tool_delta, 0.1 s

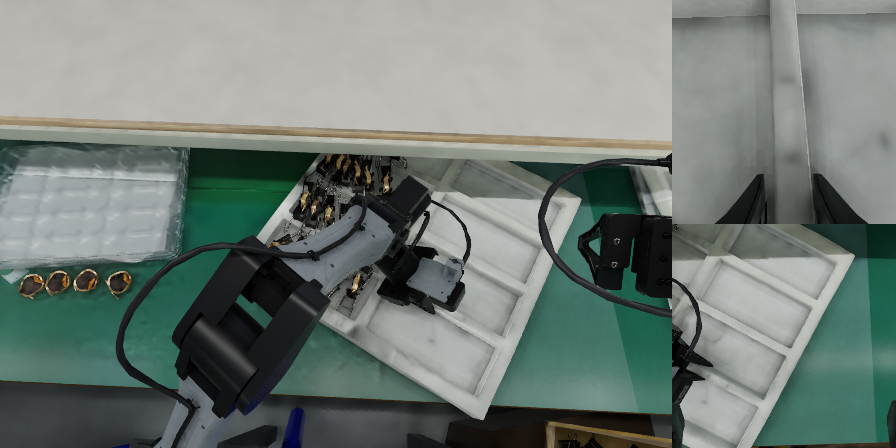R 308 382 143, 4 88 48, 100 -1 -6, 98. L 164 672 151, 61 68 -41, -55 -1 -83, 24. Camera 708, 0 92 40, 100 0 0

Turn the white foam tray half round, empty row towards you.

R500500500 L510506491500503500521
